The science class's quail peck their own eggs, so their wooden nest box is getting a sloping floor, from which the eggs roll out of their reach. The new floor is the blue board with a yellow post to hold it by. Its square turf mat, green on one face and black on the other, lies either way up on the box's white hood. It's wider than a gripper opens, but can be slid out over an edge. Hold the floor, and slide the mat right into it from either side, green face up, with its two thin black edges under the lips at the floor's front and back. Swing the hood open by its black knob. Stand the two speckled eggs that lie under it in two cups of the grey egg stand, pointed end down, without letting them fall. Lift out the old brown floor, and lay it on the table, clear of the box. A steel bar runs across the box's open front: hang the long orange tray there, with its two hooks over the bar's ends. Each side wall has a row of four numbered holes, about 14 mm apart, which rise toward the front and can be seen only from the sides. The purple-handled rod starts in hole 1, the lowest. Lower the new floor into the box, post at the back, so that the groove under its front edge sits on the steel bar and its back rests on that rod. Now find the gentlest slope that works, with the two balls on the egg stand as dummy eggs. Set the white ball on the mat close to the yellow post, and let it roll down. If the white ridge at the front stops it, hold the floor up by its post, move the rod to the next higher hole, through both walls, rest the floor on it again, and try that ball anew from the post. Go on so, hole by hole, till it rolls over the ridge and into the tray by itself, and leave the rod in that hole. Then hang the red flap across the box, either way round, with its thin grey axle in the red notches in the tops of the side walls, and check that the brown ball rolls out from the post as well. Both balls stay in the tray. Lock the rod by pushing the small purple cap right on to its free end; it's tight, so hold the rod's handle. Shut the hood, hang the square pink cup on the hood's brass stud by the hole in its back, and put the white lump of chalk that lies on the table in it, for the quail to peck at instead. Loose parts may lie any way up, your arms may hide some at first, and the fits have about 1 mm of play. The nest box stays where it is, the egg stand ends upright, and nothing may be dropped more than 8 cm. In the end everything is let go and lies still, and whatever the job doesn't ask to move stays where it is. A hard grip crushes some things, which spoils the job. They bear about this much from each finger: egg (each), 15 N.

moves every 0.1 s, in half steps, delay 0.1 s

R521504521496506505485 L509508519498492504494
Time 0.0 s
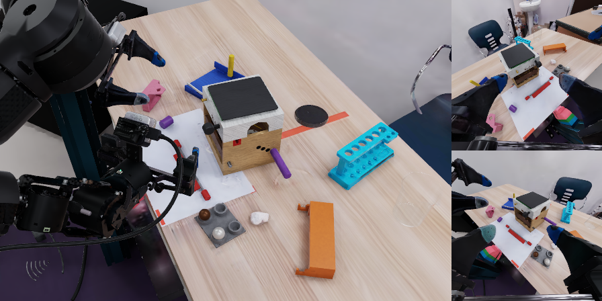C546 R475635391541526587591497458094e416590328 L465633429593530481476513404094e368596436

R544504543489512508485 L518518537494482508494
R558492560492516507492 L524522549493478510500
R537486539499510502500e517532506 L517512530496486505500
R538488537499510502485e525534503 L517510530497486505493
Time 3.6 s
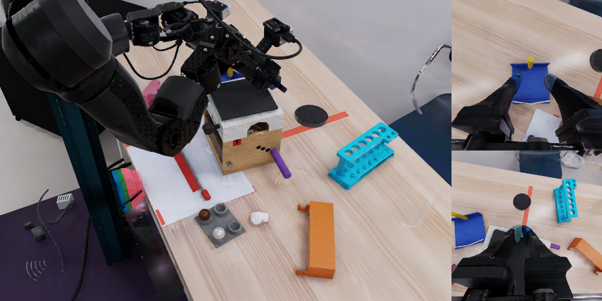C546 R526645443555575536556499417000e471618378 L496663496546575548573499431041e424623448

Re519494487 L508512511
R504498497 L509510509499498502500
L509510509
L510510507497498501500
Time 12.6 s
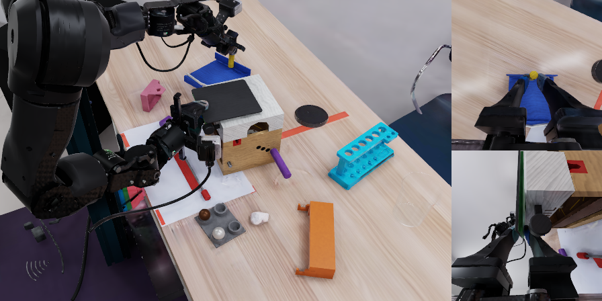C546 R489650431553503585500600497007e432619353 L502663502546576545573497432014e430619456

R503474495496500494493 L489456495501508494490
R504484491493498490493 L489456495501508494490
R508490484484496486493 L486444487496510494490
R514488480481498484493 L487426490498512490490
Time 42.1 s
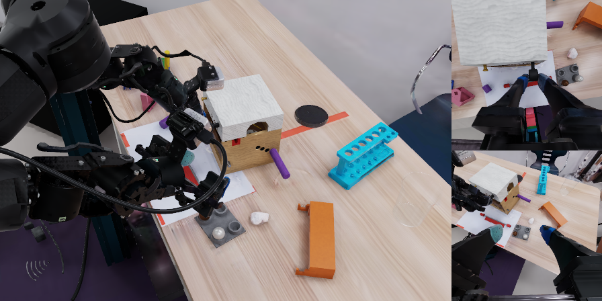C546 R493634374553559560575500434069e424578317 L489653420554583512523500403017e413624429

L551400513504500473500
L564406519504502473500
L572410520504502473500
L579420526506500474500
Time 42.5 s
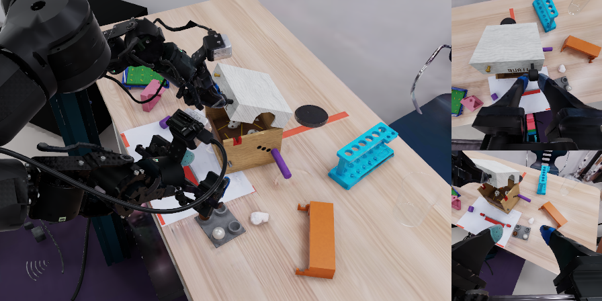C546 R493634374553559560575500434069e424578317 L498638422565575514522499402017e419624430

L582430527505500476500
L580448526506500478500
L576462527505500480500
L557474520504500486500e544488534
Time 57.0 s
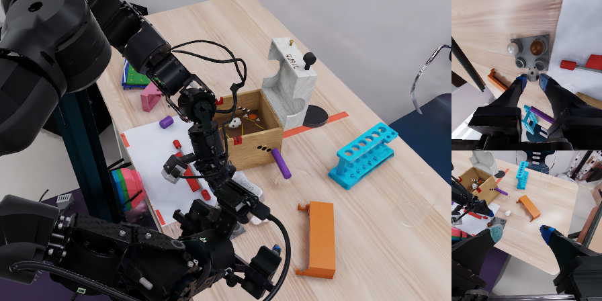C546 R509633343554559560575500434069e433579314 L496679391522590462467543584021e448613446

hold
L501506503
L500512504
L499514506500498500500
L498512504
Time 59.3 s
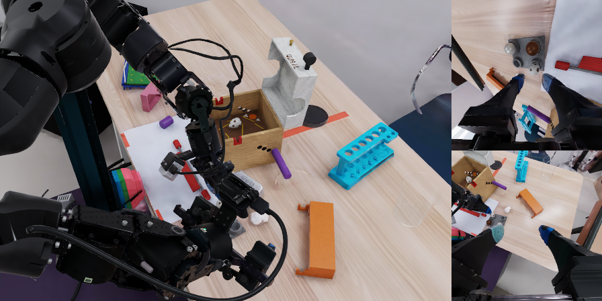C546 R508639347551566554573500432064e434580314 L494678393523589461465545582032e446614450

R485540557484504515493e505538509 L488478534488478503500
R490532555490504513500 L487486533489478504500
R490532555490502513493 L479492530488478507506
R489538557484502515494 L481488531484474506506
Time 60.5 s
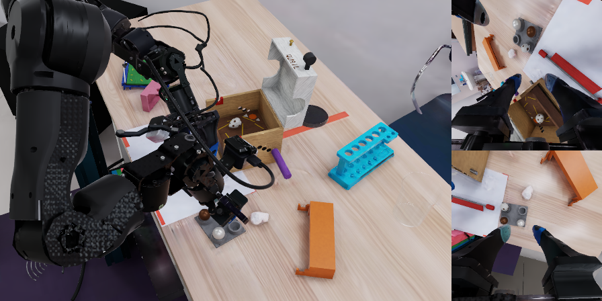C546 R499663376527594523566499425040e452603322 L487668409536580451432558544043e423616464

R492540556486506516493 L479488530484474506500e464486525
R493536552488504512500 L482492529489478506500e471482529
R496540547489504510500 L480490537489478506506
R497548545488504512500 L481484542484470506506
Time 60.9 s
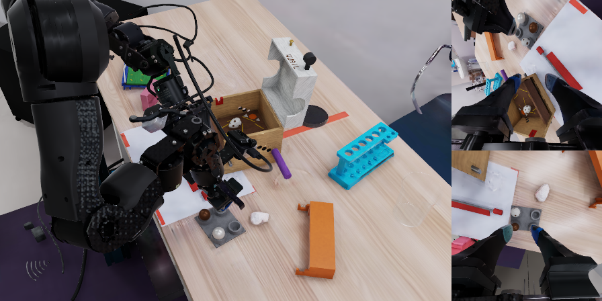C546 R496671386518598513564499423033e456613334 L483665414541576449423559527045e416615467

R499532530494502508500 L476484546481466507506
R506508511 L472484542481466509500e451472525
R506498501 L471486544482466509505e454468527
R505498503 L472484546486468507500
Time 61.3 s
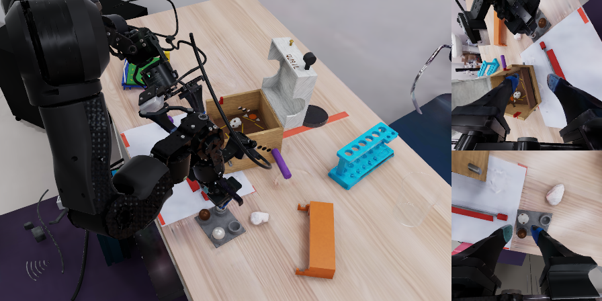C546 R495677390512599509564499423033e458617340 L480661422549571449418557499052e407611471

R504498502 L474484547483466508505
R505498503 L471486544481466509500
R504498502 L471486544483466508500
L471486544483468508500
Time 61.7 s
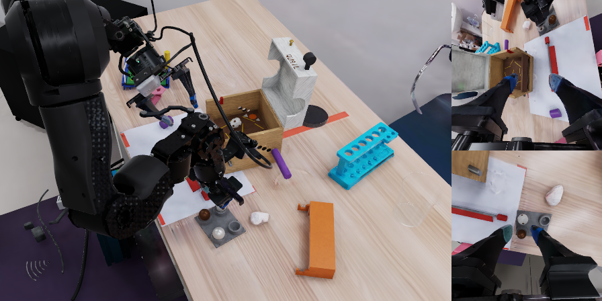C546 R496676390513599509564499423033e458617341 L476657430558566452419551472057e398605474

L472486542482468509506
L471486544482466509506
Re511496496 L472484542482468509506
Re511496494 L469486543482468509500
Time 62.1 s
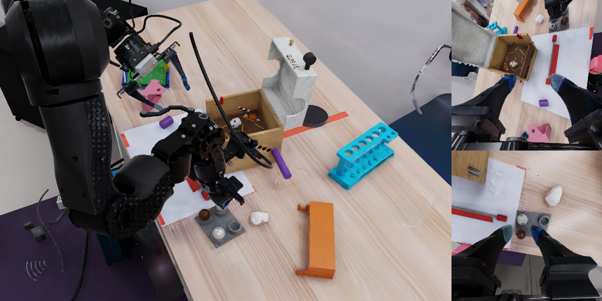C546 R496676390513599509563498423033e458617341 L472653438566563458426541447063e391598476

L471484544483468508500
L468484540483468508500
L466480539484468506500
L466478539482468505500
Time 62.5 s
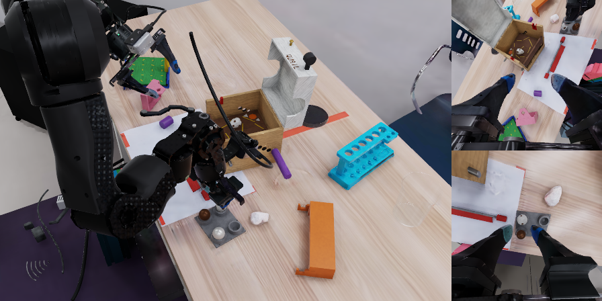C546 R496676390513599509563498423033e459617340 L467648447573560467441530425066e388588479

L463478538484470506500
L460478539486470507500
L459478536486472507500
L456478533486474507500
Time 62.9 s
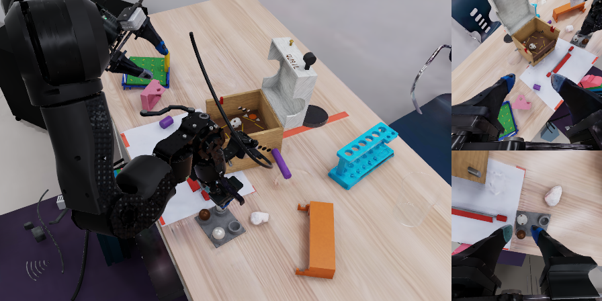C546 R496676390513599509563498423033e460617340 L462642456580556479463518409066e391573485

L460480528488476507500
L468482525491482505500
L482480525493484501500
L494486517498490499500
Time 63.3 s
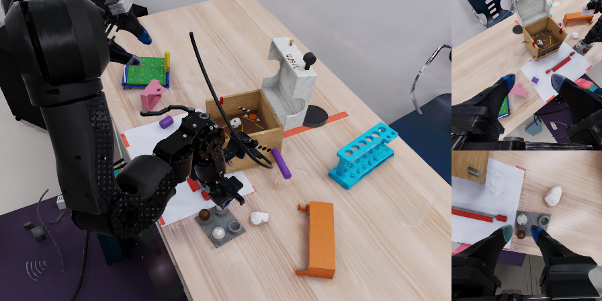C546 R496676390513599509563498423033e460616340 L455638461581557487480506402066e403561489

Re511496496 L498486514499492497500
Re511494494 L497484516496490498500
L497486516498490499500
L499486513497492496500e497488496
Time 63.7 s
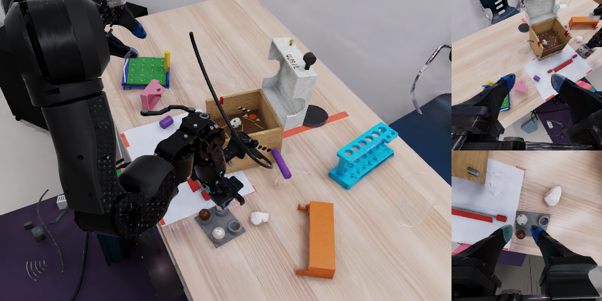C546 R496676390513599509563498423033e461616339 L453636464582557492488503401066e405558489

L499488513497492496500
L500486515497490496500
L500486513497490496500
L500490509
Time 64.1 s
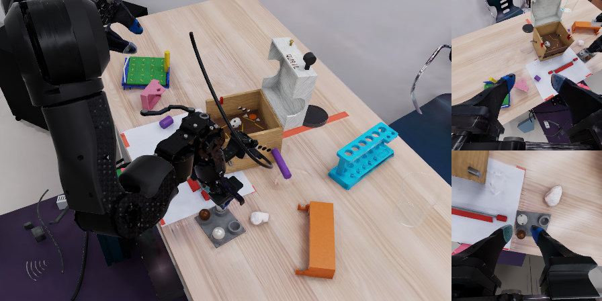C546 R496676390513599509563498423033e461616339 L452635466582557495494500400066e405556488

L503494504
L505496503
L505496503
L505496504
L503496504
L504498502
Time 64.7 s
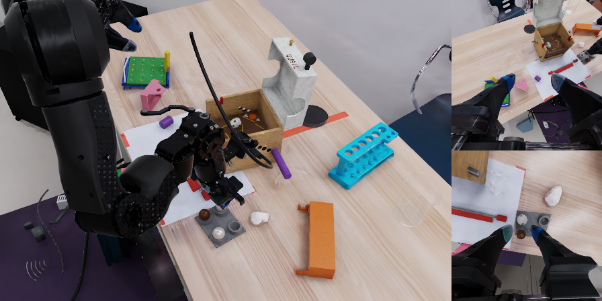C546 R496676390513599509563498423033e461616339 L452634467583556496495500400066e405555488

hold
hold
R502494501494496508500
R505490504488492516500
R510486507486490520500
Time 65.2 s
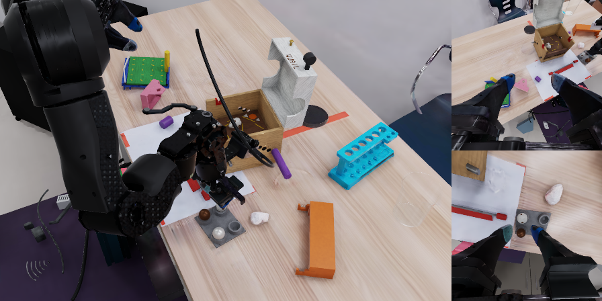C546 R496676390509599506564498423033e463616340 L452634467583556496495500400066e405555488

R507488510488490521500
R506500507491492515500
R502510505495494511500e532492513
R497514501496496509500e527490504
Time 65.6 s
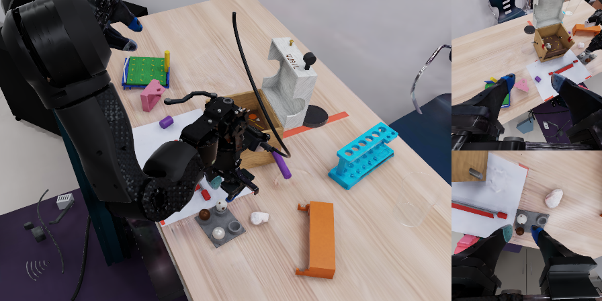C546 R497675392497600499569502427033e470616346 L452634467583556496495500400066e405555488

R504506495
R504502497
hold
hold
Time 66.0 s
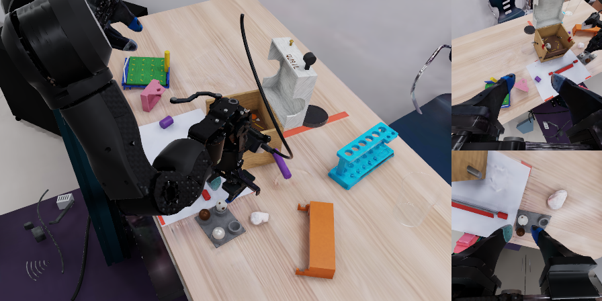C546 R497676392494600497570502428033e473615346 L452634467583556496495500400066e405555488

R498510499505502509500
R498518499510502516500
R502518496510502516500
R501516498506502507500
R500514500e512492497
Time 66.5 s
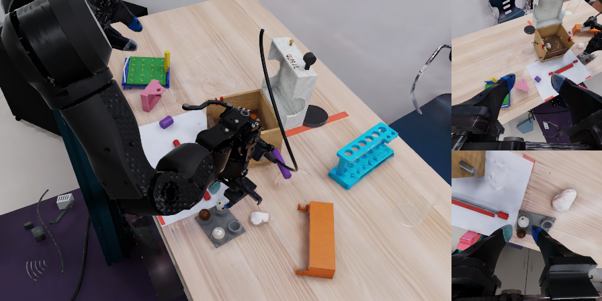C546 R497679391485599503568512428033e473615346 L452634467583556496495500400066e405555488

R496516503501500503500e513492500
R499516497
R501512498
R496504503502498501495
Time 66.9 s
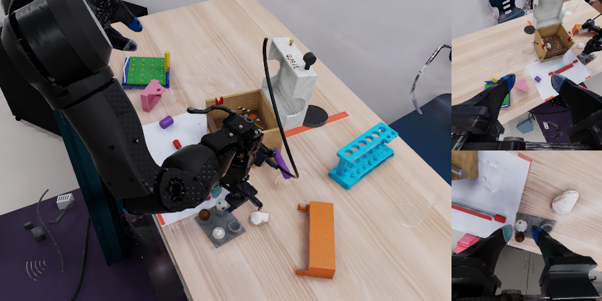C546 R497682391485599503567513427033e474614346 L452634467583556496496500400066e405555488

R498502504502498501495
R498500504502498501494
R496500503502500501494
R498500504502500501494
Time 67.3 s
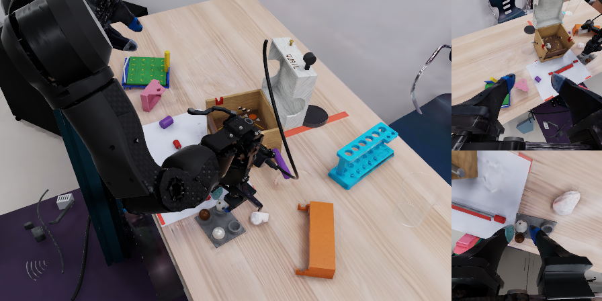C546 R497682391484599504568513428026e474614346 L452634467583556496496500400066e405555488

R497500501500500500494
R497500501500498500494
R499500502500500500495
R500500500500500500495
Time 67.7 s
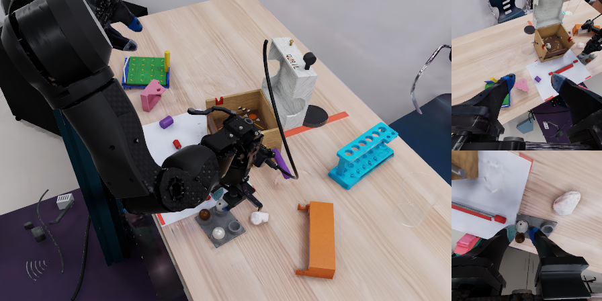C546 R497682391484599504568514428022e474614346 L452634467583556496496500400066e405555488

R498500499500500500507
hold
hold
hold
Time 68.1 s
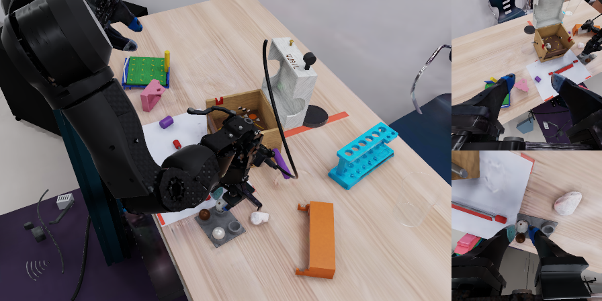C546 R497682392484599504568514428022e474614346 L452634467583556496496500400066e405555488

hold
R500502500497500492500
R501502498494500484500
R500500500493498481500
R500500500493498481500
R500500500497500488514
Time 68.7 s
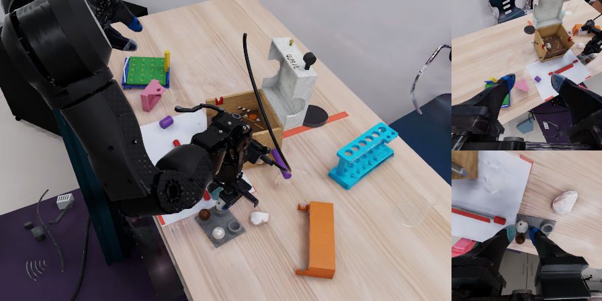C546 R497682392494600500569504428022e473615346 L452634467583556496496500400066e405555488

R500500500500500496510
R503500499498500499505
R504500497
hold
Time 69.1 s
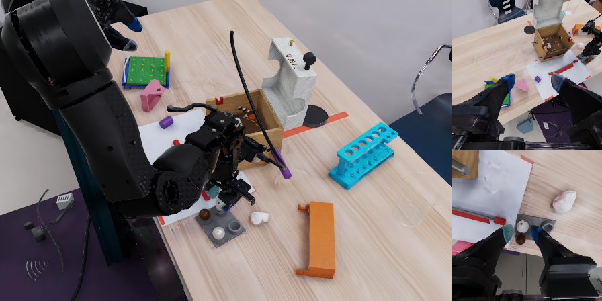C546 R497682392497600499569501428033e472615345 L452634467583556496496500400066e405555488

R504498500
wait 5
R497470507503500499500
R491440514504500497500
R480446539509500491500
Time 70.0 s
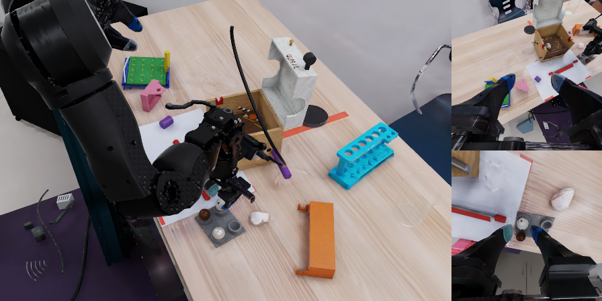C546 R496678392497600498569501427033e473615345 L452634467583556496496500400066e405555488

R471466557511500485500
R456478566512498488500
R462490540508498497500
R467490538508500497500
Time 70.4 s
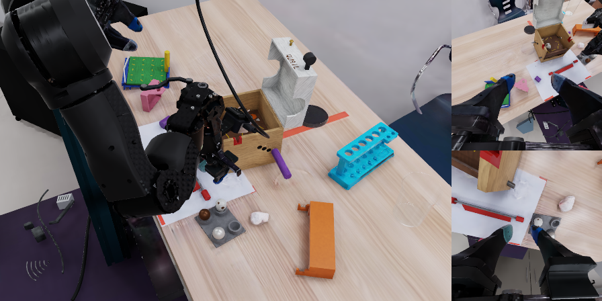C546 R491671402507600505568499427033e471616347 L452634467583556496496500400066e405555488

R465486547509502491500
R453480564513498491500
R464488540509498495500
R474488541507500494500e469518529
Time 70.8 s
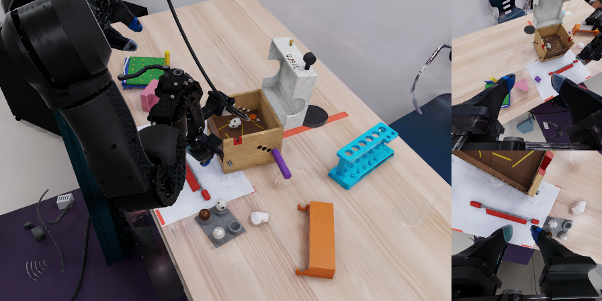C546 R485668411513598511568499426033e469618351 L452634467583556496496500400066e405555488

R476486555509502491500e458522542
R468486560510500493500
R504494548504500495500
R533500547503500499500e491506549
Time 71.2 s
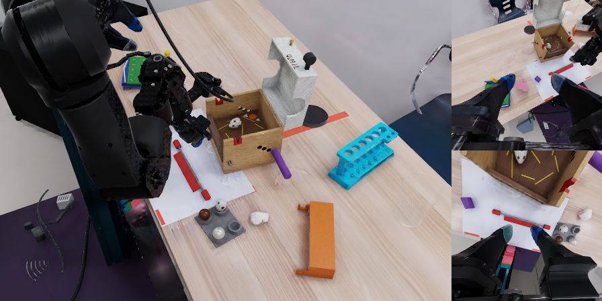C546 R482665421520597516567499426033e464621359 L452634467583556496496500400066e405555488

R552498549504502495500e493504552
R553500547504502497500
R551502542502500496500
R550500539
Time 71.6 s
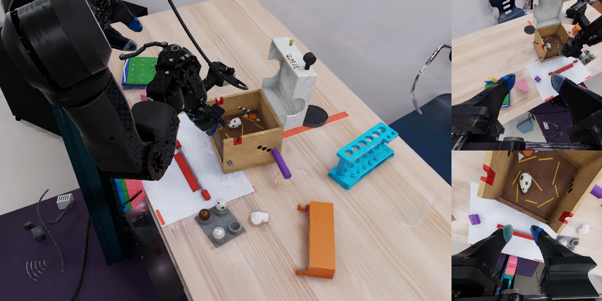C546 R491665430522596518567498426033e464622368 L452634467583556496496500400066e405555488

R537502530503500499500
R519500516
R514504513
R514508518
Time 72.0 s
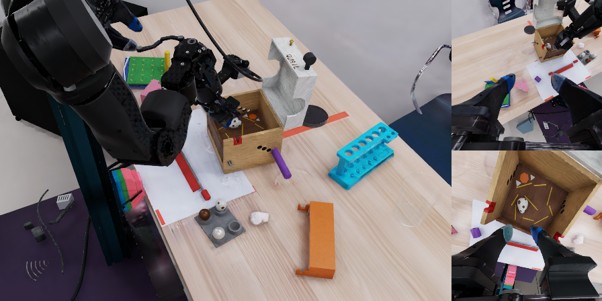C546 R497665435524595519567498426033e467620373 L452634467583556496496500400066e405555488

R518508517
R514506513
R510506511502500501500
R509504513
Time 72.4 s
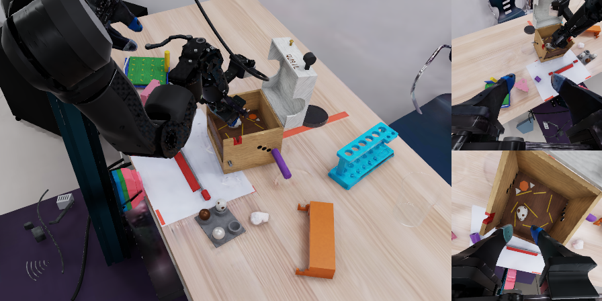C546 R501667438524595519567498426033e469619376 L452634467583556496496500400066e405555488

R508504511e517492506
R510504511e517492506
R510504507
R504504502
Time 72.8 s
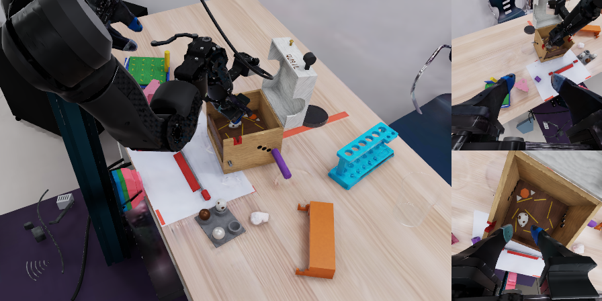C546 R503667440524595520567498426033e471618378 L452634467583556496496500400066e405555488

R497500505
R498500504
R496500503
R496500503
hold
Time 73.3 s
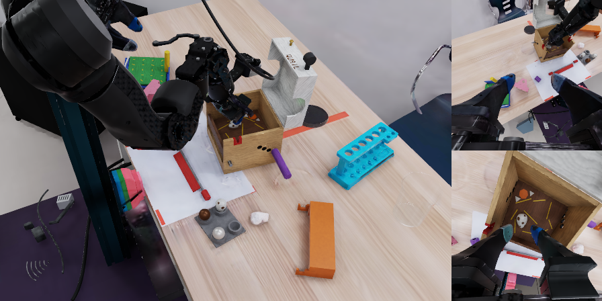C546 R503667440524595520567498426033e471617378 L452634467583556496496500400066e405555488

hold
R502510505501498498500
R506516507501496498500
R505520504
R507516503499498502500
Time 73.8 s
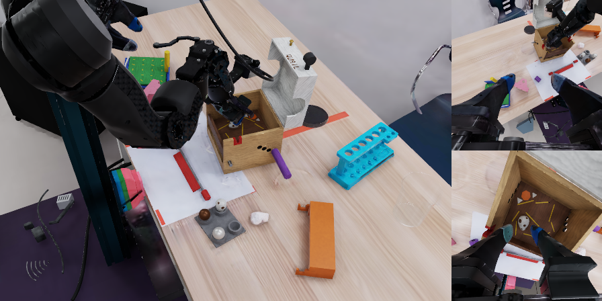C546 R503670441524595521568498427033e471617379 L452634467583556496496500400066e405555488

R507510503
R508510502
R507512503e515492500
R505512503e517492501
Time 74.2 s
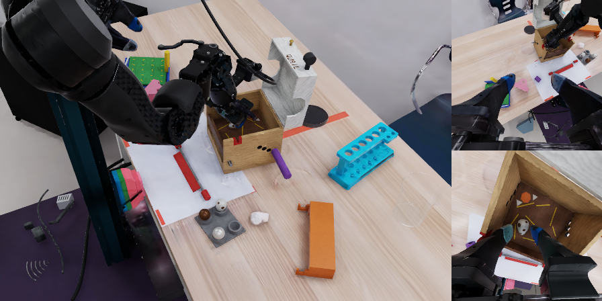C546 R504672442523595522569500428033e471617380 L452634467583556496496500400066e405555488

R508506497497498496495
R505504494499500497495
R504502495498502499494
R504502495498502499494
